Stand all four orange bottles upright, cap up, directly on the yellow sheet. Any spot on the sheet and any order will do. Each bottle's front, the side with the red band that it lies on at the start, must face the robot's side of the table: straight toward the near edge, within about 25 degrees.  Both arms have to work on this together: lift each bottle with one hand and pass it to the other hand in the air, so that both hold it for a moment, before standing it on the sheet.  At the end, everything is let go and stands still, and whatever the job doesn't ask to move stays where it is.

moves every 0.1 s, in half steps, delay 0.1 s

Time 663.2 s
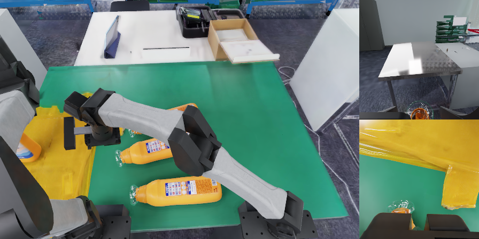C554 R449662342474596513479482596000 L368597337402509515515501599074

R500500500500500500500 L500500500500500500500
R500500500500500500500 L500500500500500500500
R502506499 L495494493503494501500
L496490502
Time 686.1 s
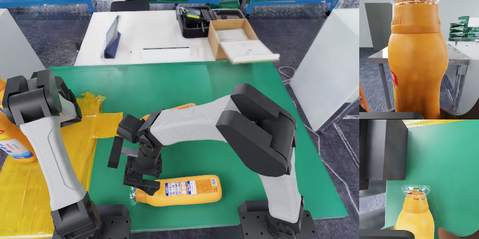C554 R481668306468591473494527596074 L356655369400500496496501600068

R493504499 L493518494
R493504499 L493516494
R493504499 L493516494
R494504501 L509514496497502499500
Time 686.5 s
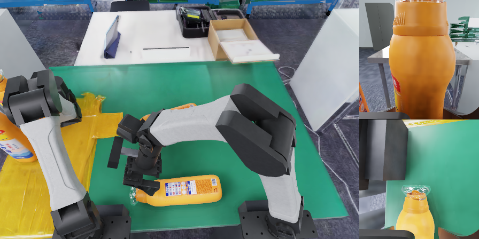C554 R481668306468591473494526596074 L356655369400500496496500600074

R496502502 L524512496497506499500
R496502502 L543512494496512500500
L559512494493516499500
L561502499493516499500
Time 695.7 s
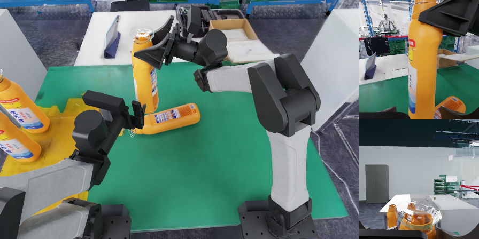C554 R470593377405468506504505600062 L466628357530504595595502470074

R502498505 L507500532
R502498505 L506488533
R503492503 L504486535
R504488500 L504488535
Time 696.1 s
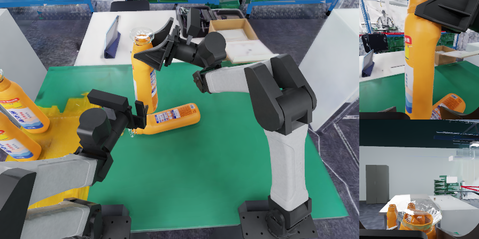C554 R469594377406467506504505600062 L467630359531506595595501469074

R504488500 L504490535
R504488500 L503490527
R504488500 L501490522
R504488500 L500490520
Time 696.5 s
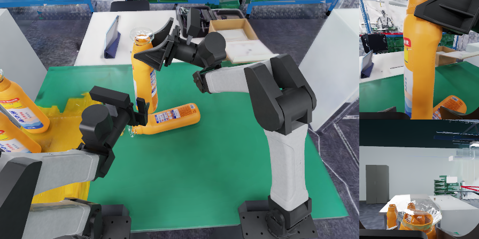C554 R469594377406467506504505600062 L468630361531506595595501469074

R505488502 L500490520
R505492502 L500490520
R505494502 L500490520
R503496503 L500492520
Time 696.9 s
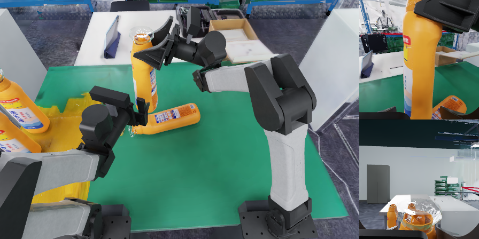C554 R469594377406467504503504600062 L468630361531506595595501469074

R503496503 L499492513
R503496503 L497498508
R503496503 L496498506
R503496503 L496498506
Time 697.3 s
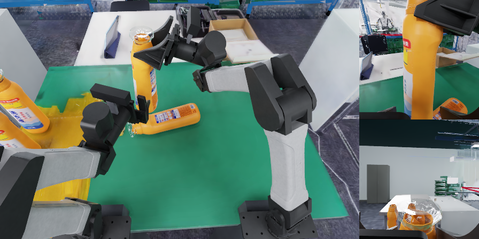C554 R469593377406467504503504600062 L468629362531505595595501469074

R503496503 L496498506
R503498503 L496498506
R503498503 L496500506
R503498503 L496500506
R503498503 L497500503
L497500503
L497500503
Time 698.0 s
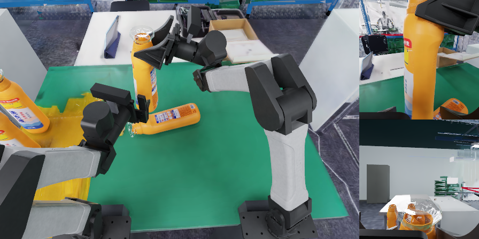C554 R470593377406467504503504600062 L468629363530505595595501469074

hold
hold
hold
hold
hold
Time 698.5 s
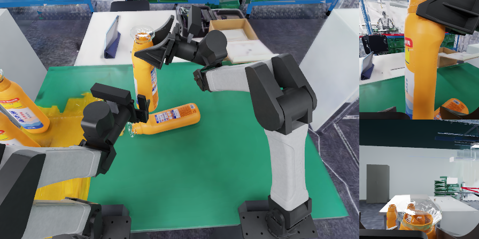C554 R470593378406467504504503600062 L468629363530505595595502470074

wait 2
L505496511500502504500
L510492524500504509500
L516492537498504510500
L520500541497504508500
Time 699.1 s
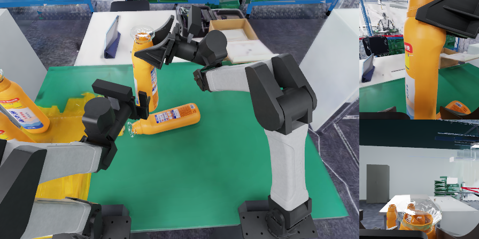C554 R470593378406467504504503600062 L468627366530505595595504470074

L520508541498504505500
L519512538
L515508535
L515504535
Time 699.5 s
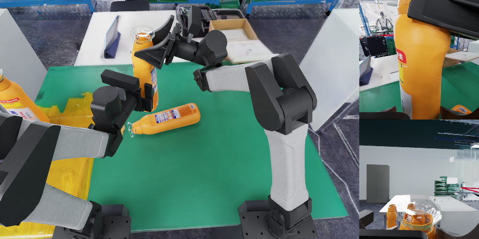C554 R470593378406467504504503600062 L471628374531507595595506468074

L513500529
L511502526
L508502514498500501460
L504504505498502501460
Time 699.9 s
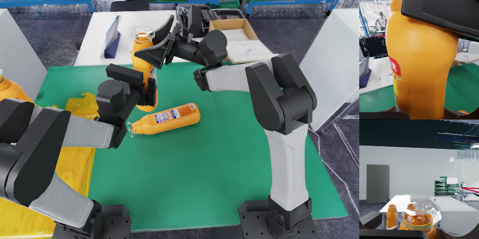C554 R470593378406467504504503600062 L473628379531507595595507468069

L503502501498500501460
L502502499498500501460
L502502499500500500460
L502502499500500500460
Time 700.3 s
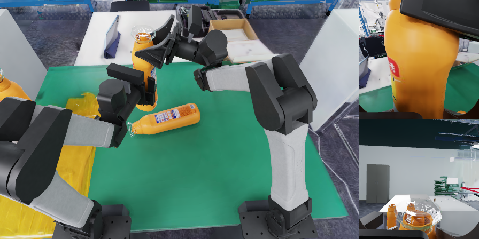C554 R470593378406467504504503600062 L473628379532507595595507468063

hold
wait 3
R500500500500502500514
R500500500500502500512
R500500500500502500512
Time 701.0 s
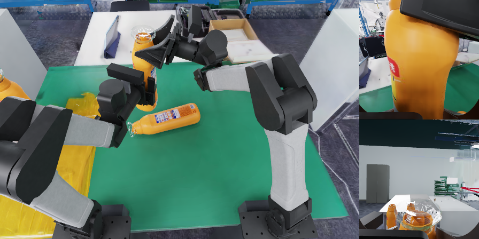C554 R470593378406467505504503600068 L473628379531507595595507468063

hold
hold
hold
R521504497 L482500504499500498490
R538510497 L466500508497498499490
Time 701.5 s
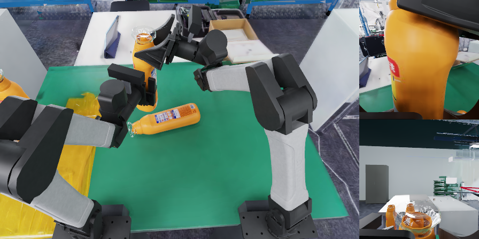C554 R470593378406467505504504600074 L473628379531507595595507468063

R553516492503500501500 L442504517497488497490
R567518493503502501500 L422506526494480496490
R560514491 L426506526493480494490
R520508491503510503500 L423508529492474492490
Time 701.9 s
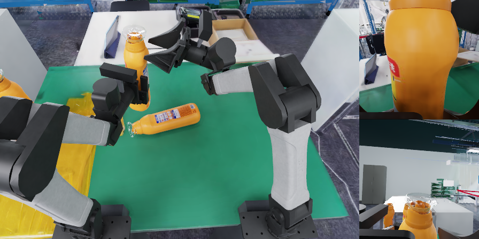C554 R478596379407465507507501600074 L465630381525509596597506475063

R485500491508518508500 L420508531493468490490
R475494493513522510500 L427506528495468489490
R466494497518530512500 L418510527493462490490
R466496502520538511500 L411512526493458490490
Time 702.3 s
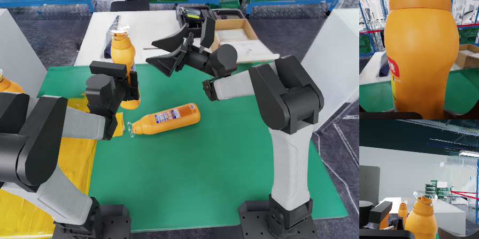C554 R477597379408462514515500599074 L455632385512512599599504488063

R478496505517534510500 L425508522496464491490
R482498508518538507500 L417508519496460491490
R485502511519546505500 L412512519495456489490
R486510508522552499500 L399514518495448489490
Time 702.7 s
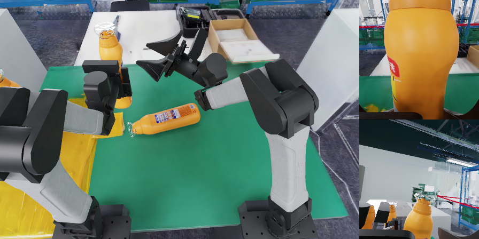C554 R472599379413458526531494595074 L445634388495516599600501505063

R486514504522556495500 L393516514496444491490
R498518505522558490500 L394516507499442492490
R505520507520558487500 L394514503499440492490
R513526505519558483500 L395514496499440494490
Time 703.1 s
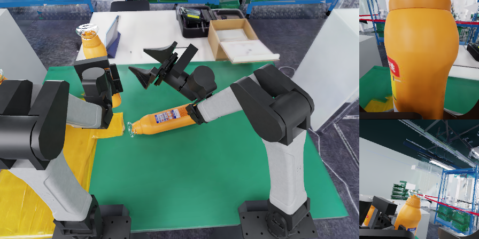C554 R469604378420458542552485584074 L431637390471519594595500530063

R519530503517558479500 L396512493502440495490
R525532498517556475500 L400512485503440497490
R528534494517554473500 L402514482501438497490
R533532490515552469500 L404514476502438499490
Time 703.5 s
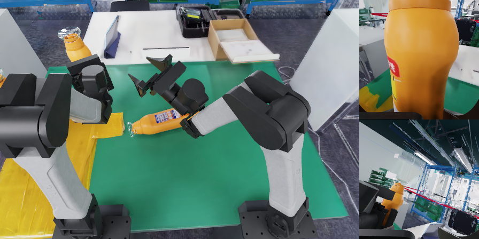C554 R469610377428463559569472567074 L419640390446520582584500555063

R536534487514550468500 L406512474504438500490
R540532482515548465500 L409512466505438502490
R543532479514548463500 L411514462506440504490
R546534475513546459500 L418514457505440507490
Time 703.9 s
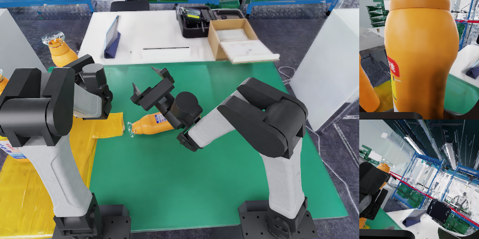C554 R473617374437471572576456549074 L407643387426518564566502576063

R550532474510544458500 L422514456505440507490
R553528472510542458500 L425512454508440508490
R554528470509540457500 L426510452508440509490
R555528465510538454500 L429516448507440512490
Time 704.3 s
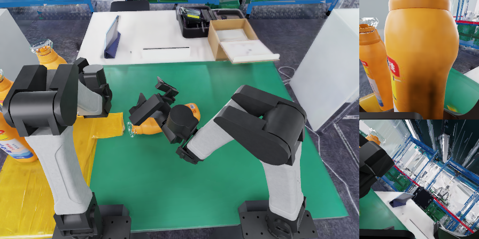C554 R479622370446479582572439532074 L398646382410514542543504590063

R554526463510538452500 L434522444507440512490
R556524463510536452500 L436532443505446511490
R557522462508534453500 L438538442502452510490
R561518460507534451500 L447540453499464507490
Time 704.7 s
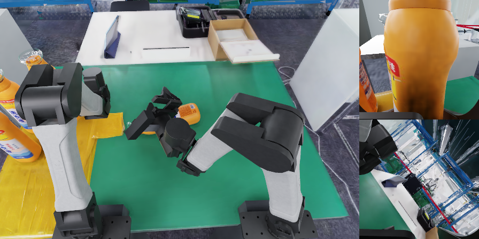C554 R486627364456487589560422518074 L390650376402506518518501598063

R560516458507532451500 L455542463495476504490
R560514456506532449500 L471540478495486502490
R561514456505530447500 L481538487496492502490
R561510456505530447500 L485534491496494502490
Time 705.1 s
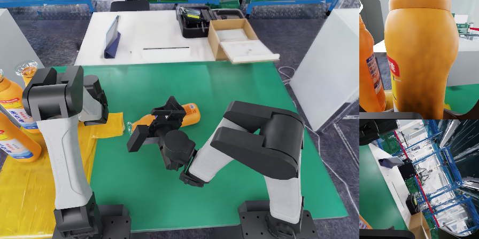C554 R493630357467493594541409508074 L385656372400503507507501600063

R561508456504528448500 L485528491496494500490
R558504457502526451500 L485518491496496500490
R554502459504524455500 L486508493
R546500465503520462500 L486506493500496500514
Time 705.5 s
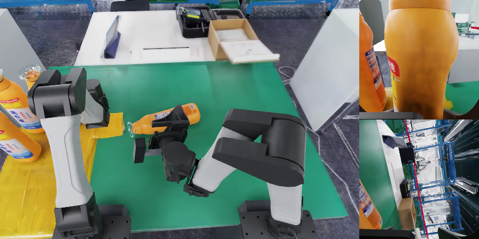C554 R501632350478499598518402503074 L385659372400503507507502600063

R541500469503518466500 L486506493498496501512
R531498476501512473500 L503504492498500501512
R524496481502510479500 L518504490497504499500
R516496486501506487500 L538504488495508498500
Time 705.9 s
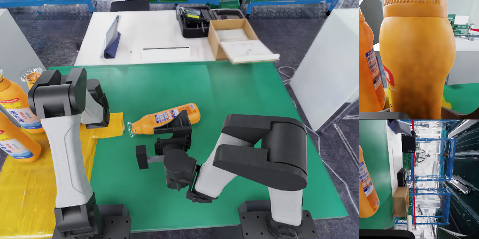C554 R506632346486500599503400501074 L385659372400502507507500600074

R509498492500502491500 L553502486496512500500
R506498493 L557492490500514500500
R504498494 L534484494502508499500
R504498494 L524480490500506500500
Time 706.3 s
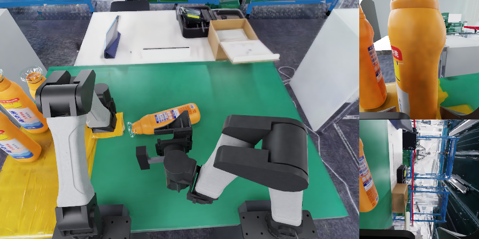C554 R507631345488500599499400500074 L393661371401503513513503599074

R504498494 L519478489
R504500494 L522482490503506501500
R502500495 L523484492503506501500
R502500495 L520484491
